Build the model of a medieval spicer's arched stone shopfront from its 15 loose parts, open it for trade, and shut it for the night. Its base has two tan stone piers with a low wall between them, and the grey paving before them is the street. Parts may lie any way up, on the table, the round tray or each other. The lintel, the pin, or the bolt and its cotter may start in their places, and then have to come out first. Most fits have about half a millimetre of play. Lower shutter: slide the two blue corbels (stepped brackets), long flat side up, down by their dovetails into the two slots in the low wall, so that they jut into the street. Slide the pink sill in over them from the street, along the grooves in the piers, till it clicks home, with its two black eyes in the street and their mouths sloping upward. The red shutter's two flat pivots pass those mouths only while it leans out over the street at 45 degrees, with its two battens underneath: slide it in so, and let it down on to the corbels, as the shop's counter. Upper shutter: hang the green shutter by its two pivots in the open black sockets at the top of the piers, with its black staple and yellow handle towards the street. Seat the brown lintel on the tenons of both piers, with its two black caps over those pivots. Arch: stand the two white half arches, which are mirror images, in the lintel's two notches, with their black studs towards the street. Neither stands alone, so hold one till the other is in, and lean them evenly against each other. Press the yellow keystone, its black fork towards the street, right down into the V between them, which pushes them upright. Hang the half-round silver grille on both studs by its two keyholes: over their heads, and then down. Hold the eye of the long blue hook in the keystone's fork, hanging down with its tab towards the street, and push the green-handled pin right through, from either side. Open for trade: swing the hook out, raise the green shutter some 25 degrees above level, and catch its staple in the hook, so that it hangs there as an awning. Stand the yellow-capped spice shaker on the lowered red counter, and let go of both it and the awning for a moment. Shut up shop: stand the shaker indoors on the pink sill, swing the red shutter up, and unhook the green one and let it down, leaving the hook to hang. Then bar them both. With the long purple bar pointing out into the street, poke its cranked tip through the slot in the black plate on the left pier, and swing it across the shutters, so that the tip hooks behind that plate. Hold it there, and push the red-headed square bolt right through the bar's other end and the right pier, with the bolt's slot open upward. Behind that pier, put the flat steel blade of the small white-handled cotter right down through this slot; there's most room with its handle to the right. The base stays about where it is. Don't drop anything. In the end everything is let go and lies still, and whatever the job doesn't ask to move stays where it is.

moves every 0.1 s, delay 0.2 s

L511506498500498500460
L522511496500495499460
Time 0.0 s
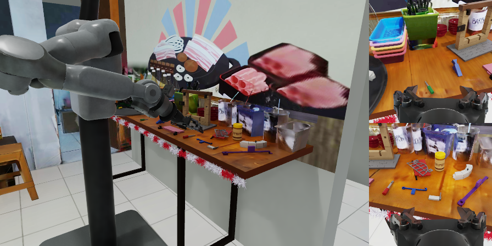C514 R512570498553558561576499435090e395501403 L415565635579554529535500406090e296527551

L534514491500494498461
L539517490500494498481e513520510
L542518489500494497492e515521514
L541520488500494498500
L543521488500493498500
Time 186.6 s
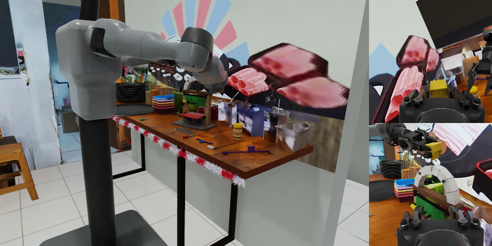C514 R525536594484525596598496517053e505492438 L519506622581521445441539429036e373502651

R504498501
R501498501
R501498501
R501498501
R501498501
R501498501
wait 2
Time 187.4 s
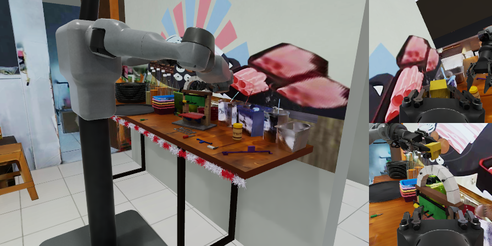C514 R526536594479526594598500521053e506492439 L519506622581521445441539429036e373502651

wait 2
L500505500497500502490
L501510500494500504490
L502509501496499504490
L502508501497499503490
L502508500496500503490
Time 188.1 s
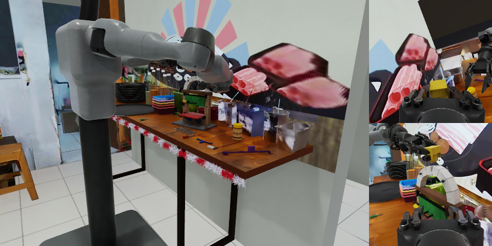C514 R526536594480525595598500521053e506492439 L519508622580521444440534428036e373503651

L502509500496500503490
L502506500497500502490
L501505499
L500506499
L501505500
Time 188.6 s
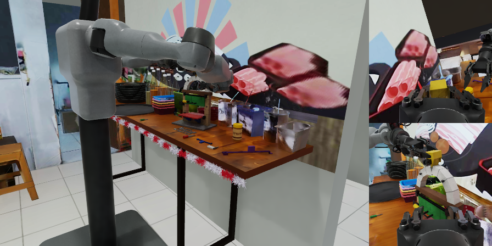C514 R526536594480526595598500521053e506492439 L520511623580521443440529426036e374504650

L502503501
L502502501497500503490
L502502501494500505490
L502500502493500506490
L502500502493500506490
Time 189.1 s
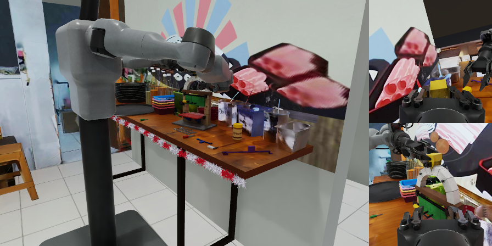C514 R526536594480526595598500521053e506492439 L520513623579521443439524425036e375505650

L502499501496500503490
hold
hold
hold
hold
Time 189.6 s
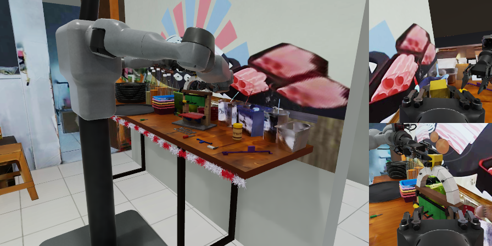C514 R526536594480526595598500521053e506492439 L520513623578522441438515423036e377505650

L500500500
L500501500
L500503500
L500504500
L500503500
L500503500
L500503500
L500502500
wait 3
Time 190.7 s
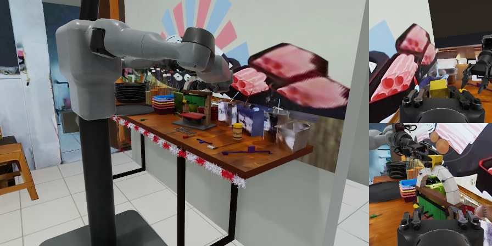C514 R526536594480525595598500521053e506492439 L520514623578522441437515423036e377505650

L499503501
L499504501
L499503501
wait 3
L499502501
L500503501
L500504500
L500504500
L500503500
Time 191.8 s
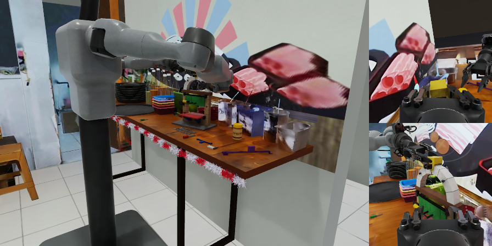C514 R526536594480525595598500521053e506492439 L520515624578522441437515423036e377505650

hold
hold
hold
L501502499
L501502499
L501502499
L500502499
L500502499
L500502499
L500502499
L500502499
L500502499
L500502499
L500502499
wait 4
R496509499493503503500 L500501499
R492517499487506506500 L500500500
R484521499483508507500 L500500500500500501516
R482526498480510508500 L500500500500500501516
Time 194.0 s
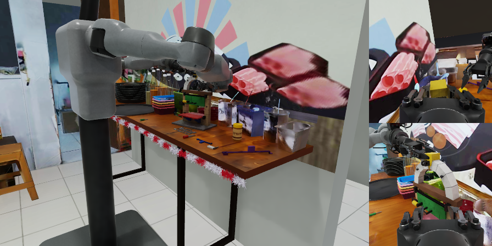C514 R526539593482532593598505517053e506491439 L520516624578521441438515423036e377506650

R479525498481511509500 L500499500500500500513
R478524500481511508500 L500497500
R479523501483511507500 L500497500
R480518503485510506500 L499497500
R481520502486510505500e512489526 L499497500
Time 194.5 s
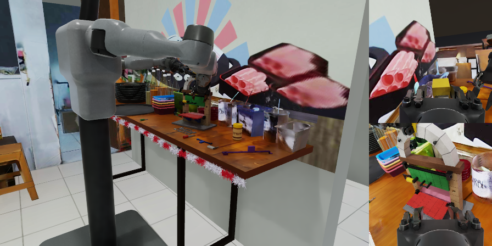C514 R519555591496564577597522487053e509489444 L521517624578522441438515423050e377506650

R483518503487510504500e513484530 L499497500
R483520500485511503500 L494493505
R483520501485512503500 L488489509
R480522502486512503500 L482484515
R481524502486513502500e511487548 L480481516
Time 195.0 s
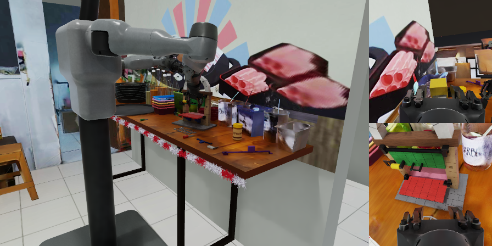C514 R514565590505580559589523461053e513486456 L519516624577523441437514423050e375505650

R481526501484515502500e509486556 L474492515500495502486
R483526501483516500500 L469505511500491506486
R482524503486515500500 L467516504499489508490
R481524502487513500500 L471518499499489507500
R485521501489511499500 L472520497499490507500
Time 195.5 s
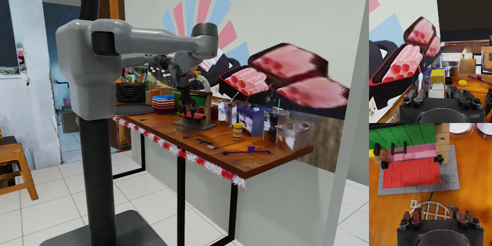C514 R506578588517594530570510430053e517484482 L505517633582529451447509416037e359503650

R487517502492509499500 L472519498499490507500
R492510501496504500500 L468522499499487507500
R496505500 L464526500499485508500
R500502499 L459532498499483509500
R499502499 L457533498499481509500
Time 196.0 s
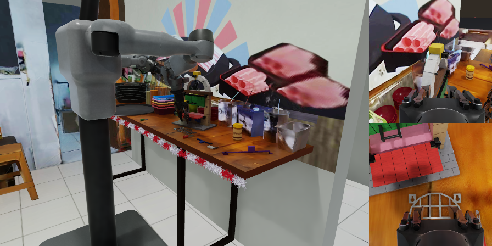C514 R502584589521596517561501421053e516486496 L492529634587539469465502406037e341499647

R499502499 L455536497498481509500
R499502499 L455536496498481508500
R499502499 L455538497498480507500
R499502499 L455537497498480506500
Re500506499 L455538497498480506500
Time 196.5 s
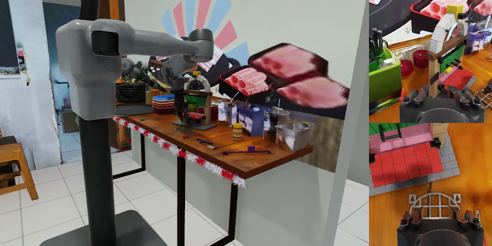C514 R502584589521596517561501421053e516486496 L470547637586551501502497400037e322488641

Re500506499 L456538498498479505500
L456538498498478504500
L455539498499478504500
R502499500 L455539498499479503500
L457538497499479501500
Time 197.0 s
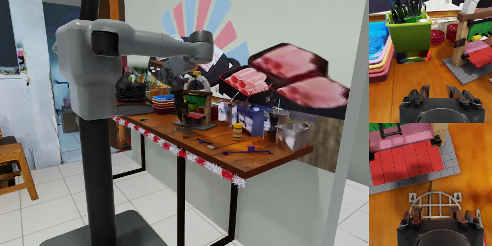C514 R501584588520597516561501421053e516488496 L448567640574558533542498409037e317481638

L461535499500481501500
L466532498500483501500
L474524501500487500500
L480519500500490500500
L489509502500494500500
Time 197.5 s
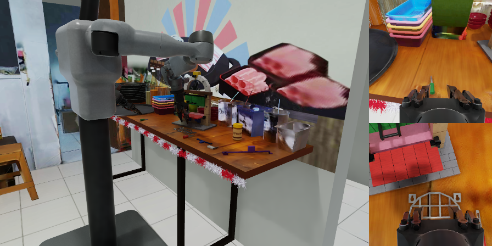C514 R502584588520597516561501421053e516488496 L429583640558559557570499429037e319489639

L498504500e497505497
L501500502e496502497
L501499502
L502498502
L502498502
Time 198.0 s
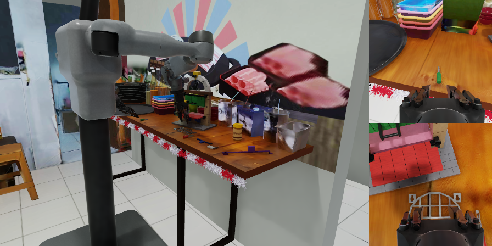C514 R502584588520597516561501421053e516488496 L424588640553559560575499434037e320494638

L502498502
L502498502
L502498502
L502498502
L501499502
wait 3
R502509502 L506505507
R504517503 L511510511
R502521502 L512511512
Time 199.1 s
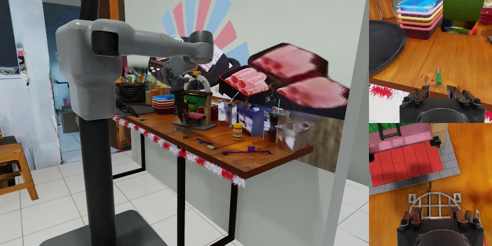C514 R502584589521596517561501421053e516488496 L425588641554559560575499434037e320494638

R501518501 L509509510
R500514501 L507507508
R500511501 L506506506
R499509501 L505505505
R500508501 L504504504
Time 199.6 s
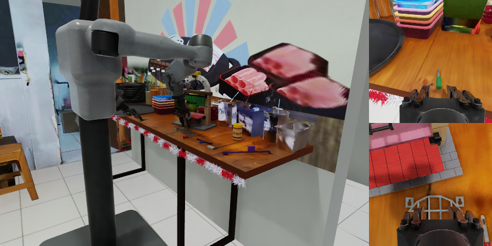C514 R504592590521596517561501420053e515491497 L429592645554559560575499434037e321499638

R500508501 L504503504
R500508500 L504503503
R499506500 L504503502
R499505500 L503503502
R499505501e498508502 L503502502
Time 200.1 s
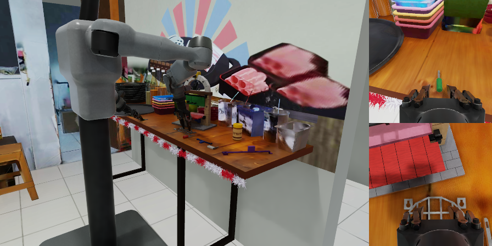C514 R505595590521596516561501420053e515493498 L431594647554559561575499434037e322500638

R498504500499500500463e498507502 L502501501500500500463
R497502500499501500463 L501500499500500500463
R498501500500500500472 L501500499500500500475
R498501500500500501488 L501500499500500500489
R498501500500500501488 L501500499500501500490
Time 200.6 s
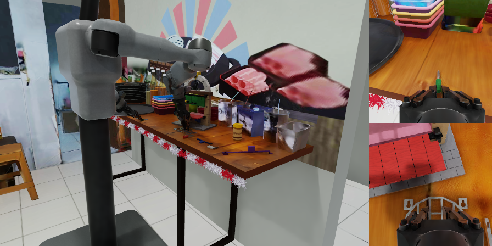C514 R505596591521596516560500420029e514495499 L432595648553559561575500434011e323501638

R499501500500500500488 L501500499500501500490
hold
R498501500
R498501500
R498501500
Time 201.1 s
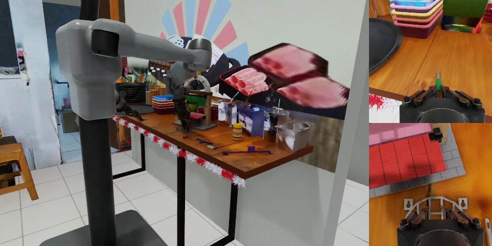C514 R505596591521596516560500420029e514494498 L432595648554559560575499434011e322501638

R498501500
R498501500
R498501499
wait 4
R500491500 L499490500
R500481500 L499480500
R502482502 L502484500
R503490503 L503493499
R502497501
R502498501
R502498501
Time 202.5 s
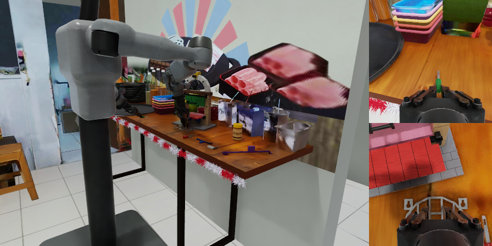C514 R504592590521597516561500420029e515493498 L432590648554559560575500433011e322498639

R502498501
R502498501
R501498501
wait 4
R500505500
R500509500
R499511500
